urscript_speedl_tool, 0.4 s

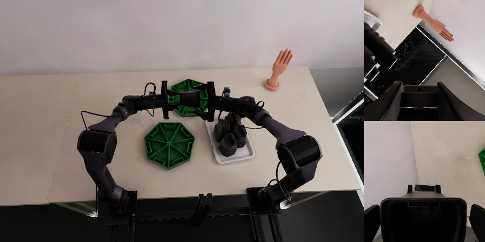R 55 753 541, -81 40 43, 3 76 -65, 97. L -11 776 568, 91 26 33, -2 -77 64, 39. Camera 1010, -1 86 50, 100 1 0

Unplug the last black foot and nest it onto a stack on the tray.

speedl(in_tool([0.024, 0.000, -0.068, 0.01, 0.03, -0.01]), a=5) # right
rq_move(6) # right
speedl(in_tool([0.024, -0.009, -0.027, 0.06, -0.02, 0.07]), a=5) # left
rq_move(185) # left
